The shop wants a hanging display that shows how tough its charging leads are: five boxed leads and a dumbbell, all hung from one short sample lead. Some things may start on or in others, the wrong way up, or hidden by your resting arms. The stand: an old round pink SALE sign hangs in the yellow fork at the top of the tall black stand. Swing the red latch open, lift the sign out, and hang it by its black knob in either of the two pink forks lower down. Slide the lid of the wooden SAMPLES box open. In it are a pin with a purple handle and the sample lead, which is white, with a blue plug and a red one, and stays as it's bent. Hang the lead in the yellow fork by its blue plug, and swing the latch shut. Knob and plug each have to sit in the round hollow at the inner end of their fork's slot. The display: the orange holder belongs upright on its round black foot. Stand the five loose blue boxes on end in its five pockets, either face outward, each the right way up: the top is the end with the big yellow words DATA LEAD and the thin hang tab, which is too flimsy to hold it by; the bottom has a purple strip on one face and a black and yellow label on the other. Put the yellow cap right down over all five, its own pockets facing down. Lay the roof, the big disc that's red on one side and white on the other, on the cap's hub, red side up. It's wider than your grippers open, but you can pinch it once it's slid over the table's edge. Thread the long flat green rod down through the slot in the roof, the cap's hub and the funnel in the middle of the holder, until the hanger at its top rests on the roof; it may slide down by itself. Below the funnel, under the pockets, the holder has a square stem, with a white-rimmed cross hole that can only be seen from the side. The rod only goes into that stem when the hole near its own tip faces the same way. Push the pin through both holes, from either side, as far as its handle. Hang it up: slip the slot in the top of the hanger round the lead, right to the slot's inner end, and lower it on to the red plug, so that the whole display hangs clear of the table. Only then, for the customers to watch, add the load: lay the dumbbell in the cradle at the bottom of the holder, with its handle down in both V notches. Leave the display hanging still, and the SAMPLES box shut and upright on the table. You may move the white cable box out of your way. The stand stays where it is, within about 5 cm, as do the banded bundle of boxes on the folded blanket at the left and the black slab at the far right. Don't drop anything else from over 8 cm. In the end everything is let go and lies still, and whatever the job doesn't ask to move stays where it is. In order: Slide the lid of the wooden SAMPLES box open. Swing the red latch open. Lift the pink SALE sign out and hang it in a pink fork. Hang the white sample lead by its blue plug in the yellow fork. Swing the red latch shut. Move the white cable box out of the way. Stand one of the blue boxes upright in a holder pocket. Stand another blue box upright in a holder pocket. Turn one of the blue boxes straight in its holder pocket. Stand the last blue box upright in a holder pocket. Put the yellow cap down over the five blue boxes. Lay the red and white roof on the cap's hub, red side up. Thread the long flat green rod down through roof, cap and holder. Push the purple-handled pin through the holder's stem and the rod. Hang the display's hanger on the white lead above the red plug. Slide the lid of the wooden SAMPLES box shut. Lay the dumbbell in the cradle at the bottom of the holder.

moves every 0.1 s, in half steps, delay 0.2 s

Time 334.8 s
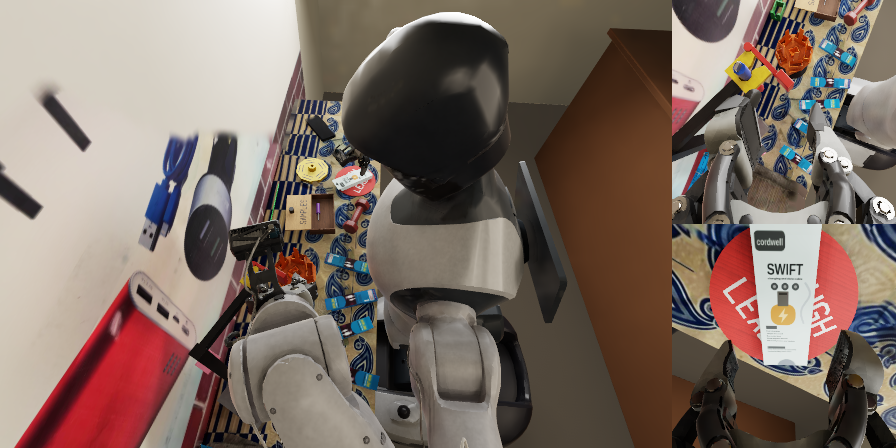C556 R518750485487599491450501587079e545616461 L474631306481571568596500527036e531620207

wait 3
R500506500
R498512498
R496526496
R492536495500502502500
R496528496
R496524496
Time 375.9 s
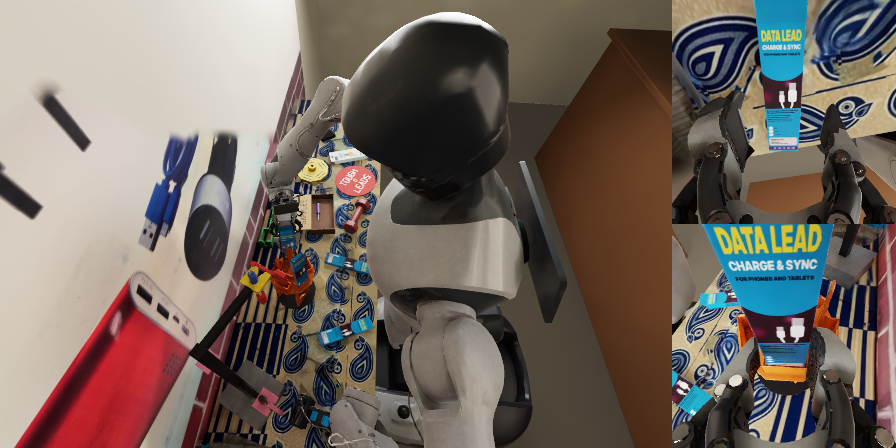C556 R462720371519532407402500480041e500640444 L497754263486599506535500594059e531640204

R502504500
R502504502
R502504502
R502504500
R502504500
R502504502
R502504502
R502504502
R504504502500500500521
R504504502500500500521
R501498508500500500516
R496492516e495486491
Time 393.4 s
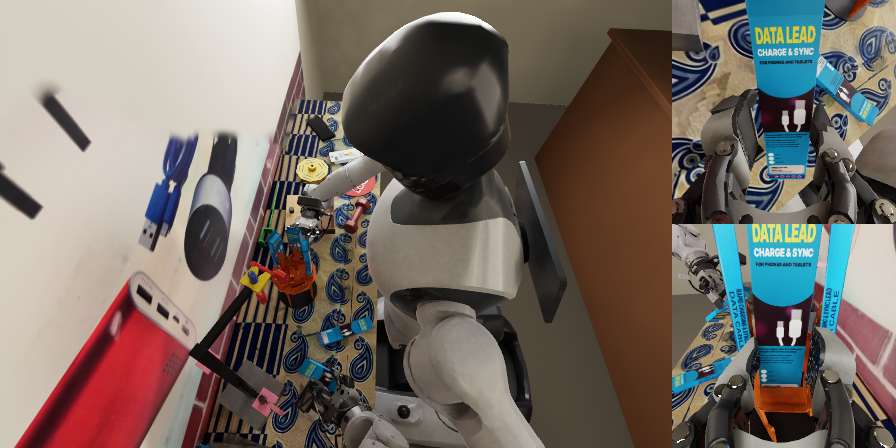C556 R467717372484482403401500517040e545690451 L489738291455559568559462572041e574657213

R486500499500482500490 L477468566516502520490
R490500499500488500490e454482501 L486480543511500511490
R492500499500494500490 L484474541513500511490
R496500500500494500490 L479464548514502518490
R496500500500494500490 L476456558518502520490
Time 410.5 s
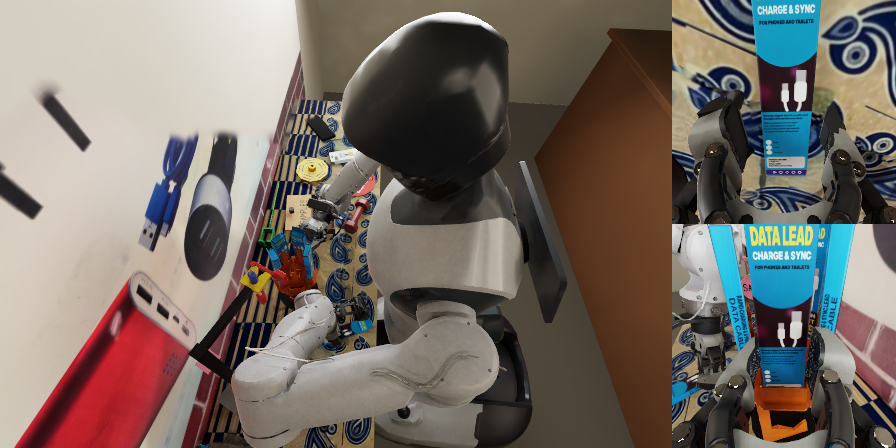C556 R470716370466487407406501534039e548677460 L500765324527596509531500405059e471647264

R494500501500492500490
R496500502
R496500502
hold
hold
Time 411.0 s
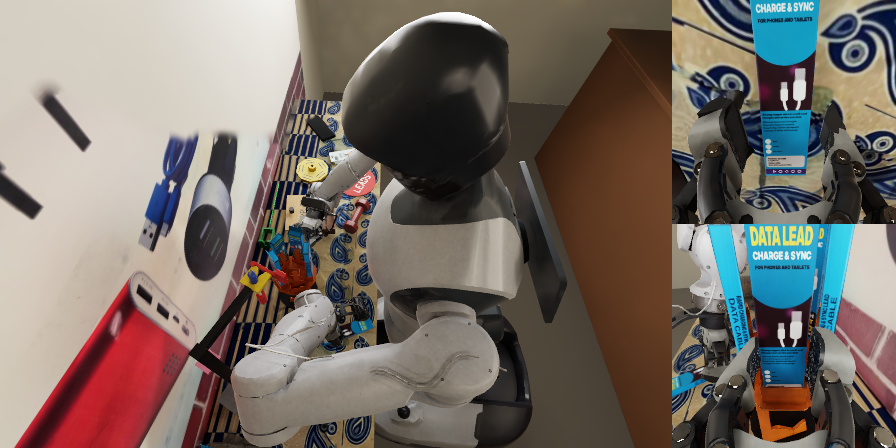C556 R469716371471487405404500529039e545678459 L500765324527596509531500405059e471647265

R500500502500502500520 L500500500500500498460
R500500502500500500520 L500500500500500498460
R500500500500500500518 L498502500500500500460
L498500500500502502460
L498500500500502502460
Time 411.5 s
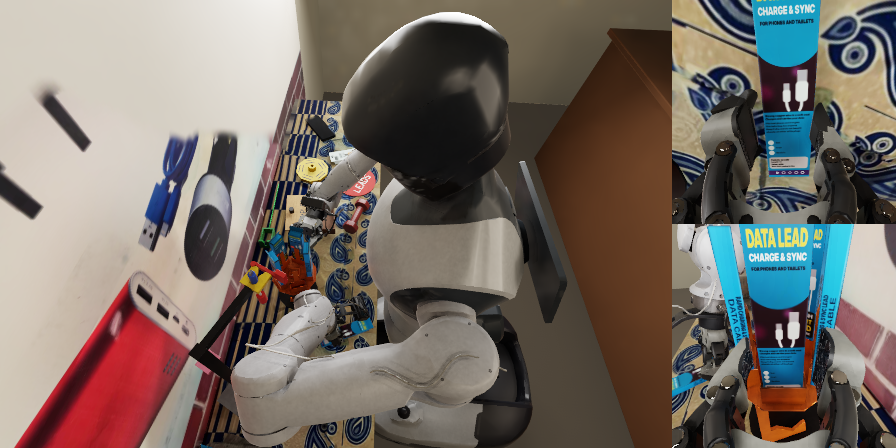C556 R468716371471487405404500529058e545678459 L500765324528596509531500405041e471647265

L498500500500500500460
hold
L498494500
L498486498
R503502508 L494470499502498498490
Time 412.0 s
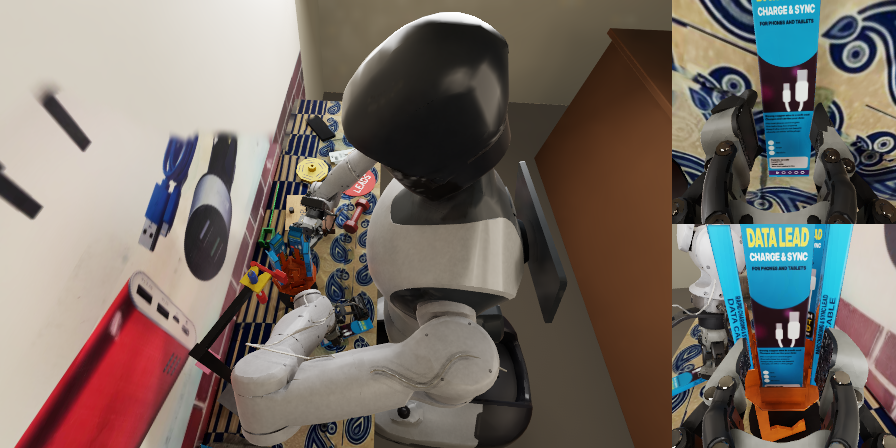C556 R468716371471487405405500530058e545678459 L500765324528596509531500405041e471646264

R506504519 L488458503506494499490
R510508535 L481450506513486495490
R514510544 L481448506517480492490
R511512545502504496500 L477452506523476490490
R509512545503506494500 L479454506525474490490
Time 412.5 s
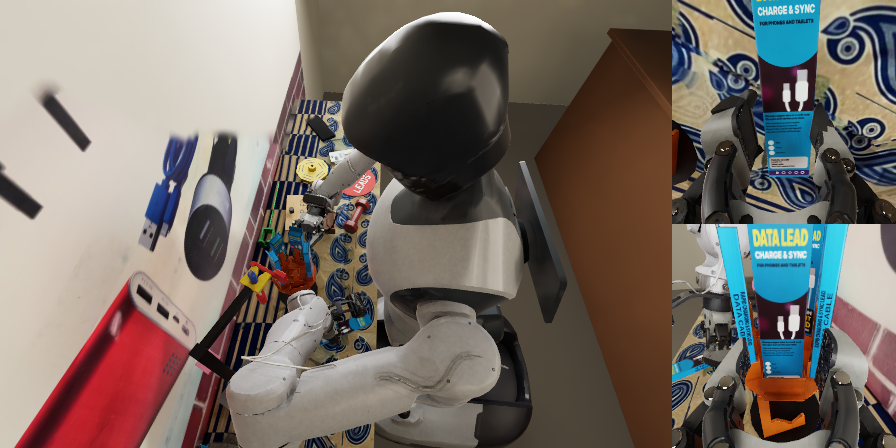C556 R470717376471486405404500529058e546676460 L498755324531593518539505408041e473641256

R505514549503512486500 L481456506525472490490
R501516552506520481500 L485458509527472491490
R504518561506524477500 L489460509527472489490
R505520567507526473500 L493462507525472489490
R505522569507526471500 L497466510524472486490
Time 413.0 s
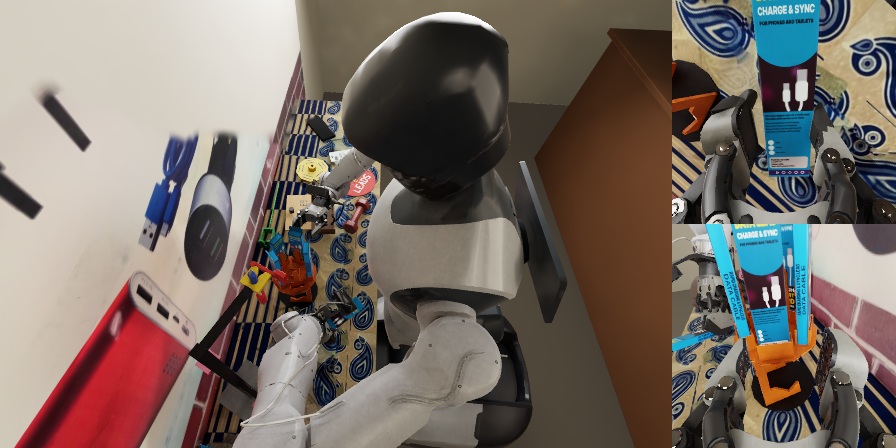C556 R470720388457492410410511542058e551668463 L494744326531583547561521423041e480639239

R507520569507526473500 L501466510524472484490
R505520569507526473500 L501466510526472485490e541522448
R505520569507526473500 L501466512526474485490e543524452
R505518569507526473500 L499466512526474485490
R507518569507526473500 L497464514526474485490
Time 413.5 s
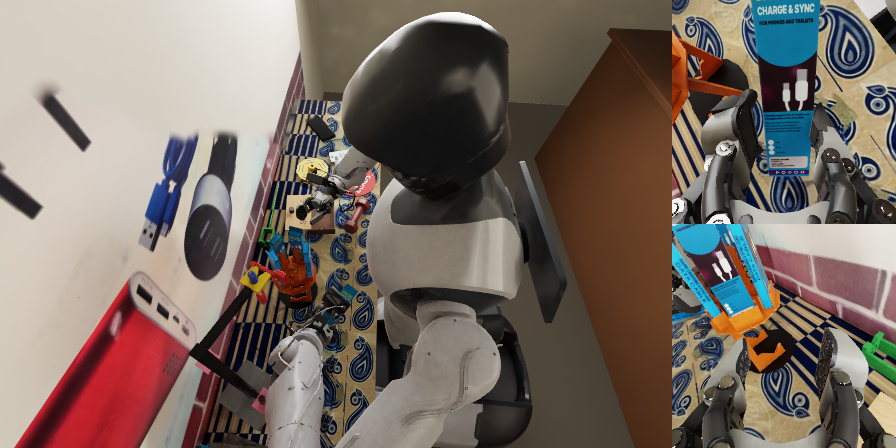C556 R470724405436510423428528563058e556655467 L493735329526566571580526446041e489642226

R505518569509526473500 L493462511525474487490
R505518567509526473500 L491460513527474487490
R505516567507526473500 L485458511527474487490
R505516567507526473500 L483460510527476487490
R505516569507526473500 L479460510527476487490
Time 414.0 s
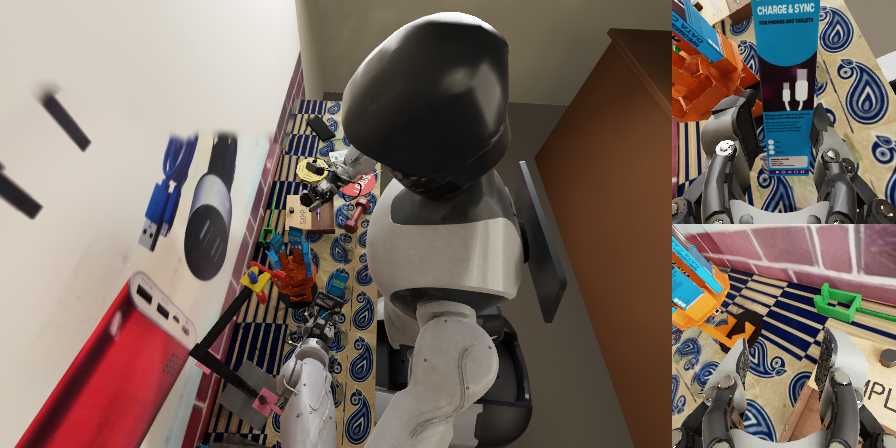C556 R470729422425531442454539580058e558642467 L490725333515544589593525472041e497646219

R503514569507528473500 L477464508528476485490
R503514569507528475500 L475468506530478485490
R501512566507526475500 L475474506529478487490
R501512566507526475500e491462493 L477478506528480485490
R499510566507526475500e489466493 L479478508528480483490e508536503
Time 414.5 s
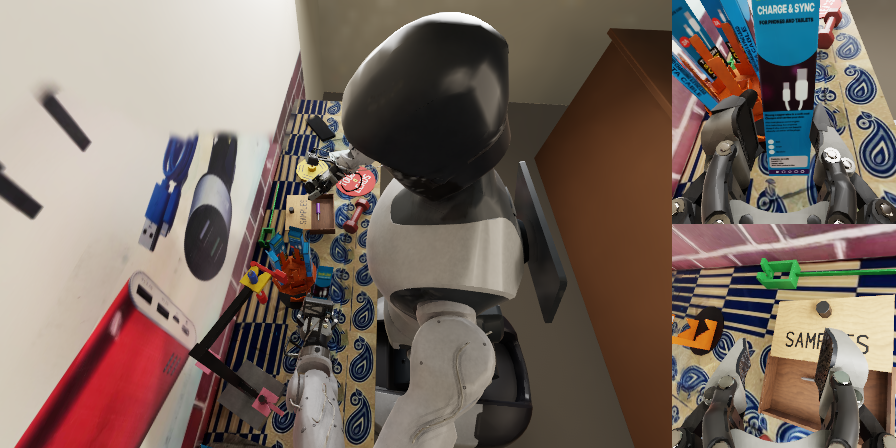C556 R472735440423553463487543589058e559633466 L484715335498517598598517499041e501651217

R501514566507524473500 L473476509530480485490e505540507
R499512566507526475500 L471474511530482483490
R497510570506526477500 L466472517530482483490
R497510570506526477500 L462470520532482485490
R495508572506526477500 L466472521532482485490
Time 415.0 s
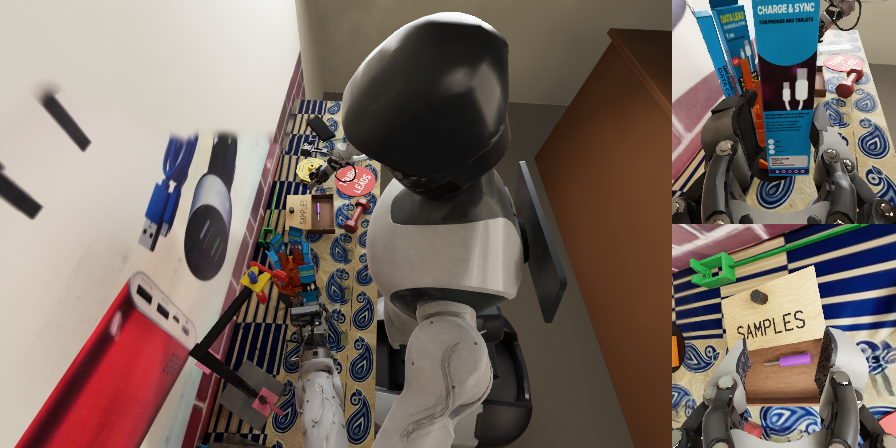C556 R473739456432572484519538591058e558627465 L476708337482492598598500518041e500659220

R493508568506526477500 L468476521530484485490
R493510568506528477500 L475490524527486487490
R493510566506528477500 L477502524523488488490
R493510566506526477500 L486516523515492491490
R491512565504526476500 L490522521509496495490
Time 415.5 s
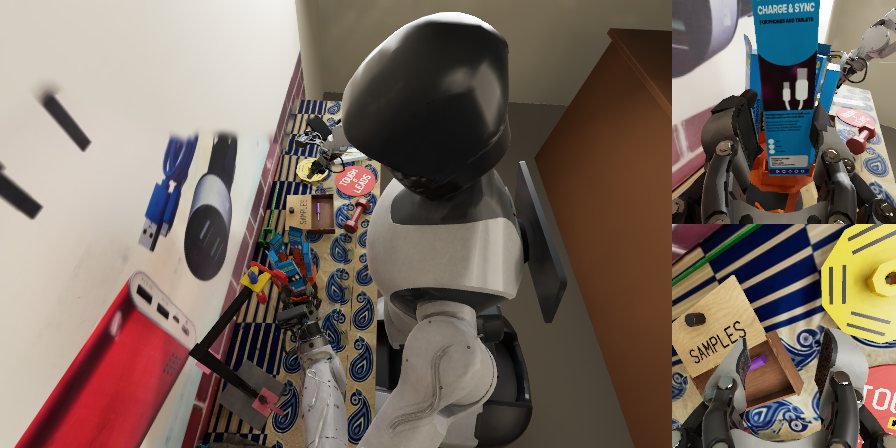C556 R474743474450587504548524584058e557630466 L469704343466471590594482529041e498669226

R492512559504526478500 L495518514e505526515
R491510549504522482500 L497512508e508516505
R492508537501516488500 L498508504
R492504521501510494500 L500504502
R494504518501508494500
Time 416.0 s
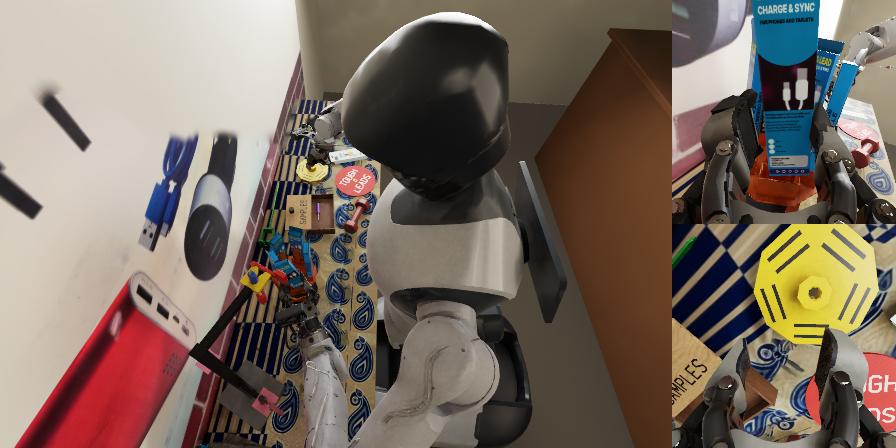C556 R474746488470594515567509573058e556640467 L467708345464469588593479531041e497675231

R496504520501508494500
R494502521503510494500
R494502518502508496500
R493502511500506498500
R497500512500506498500
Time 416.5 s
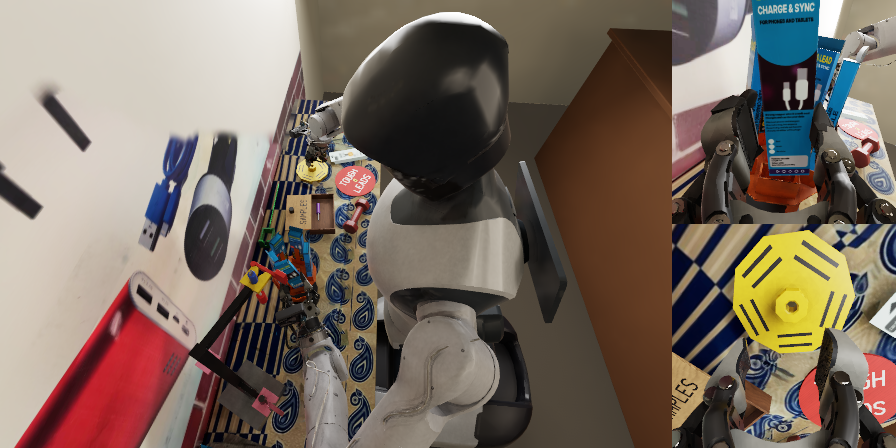C556 R474747492478596519573504569058e555648467 L467708346464469588593479530041e497675231

R495498512500506498500
R495500514500504496500
R493500511500504498500
R493500505
R496498504
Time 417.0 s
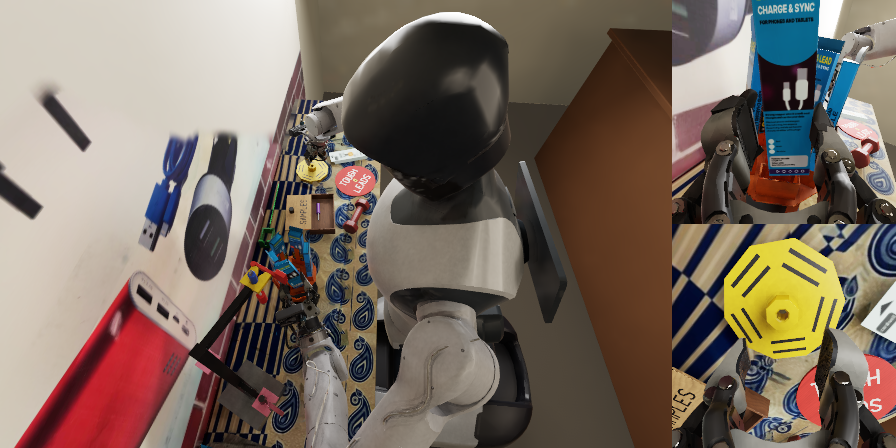C556 R474748495482596520576500566058e555653467 L467708346464469588593479530041e497675231

R498496504
R498496502
R498498502
R498496504
R498496504
